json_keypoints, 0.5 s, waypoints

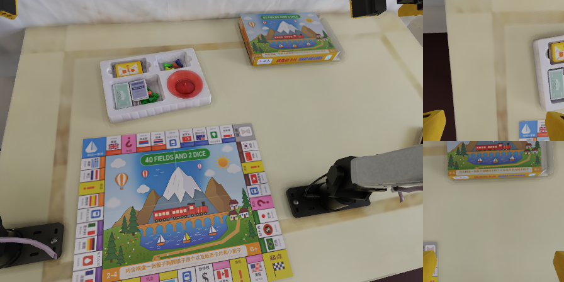R 277 -403 301, 46 -2 -89, -1 -100 2, 94. L 369 313 244, 32 -9 -94, -2 -100 9, 79. Camera -78 6 558, 43 -16 -89, -16 -98 10
{"right": {"points": [222.0, -400.3, 407.8, 277.9, -345.8, 300.4, 276.3, -459.7, 302.2]}, "left": {"points": [330.9, 323.9, 357.5, 368.0, 263.9, 248.5, 370.4, 362.6, 240.1]}}

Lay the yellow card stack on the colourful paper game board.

{"left": {"points": [413.1, 175.1, 249.0, 440.1, 119.0, 135.4, 430.2, 215.7, 127.2]}}
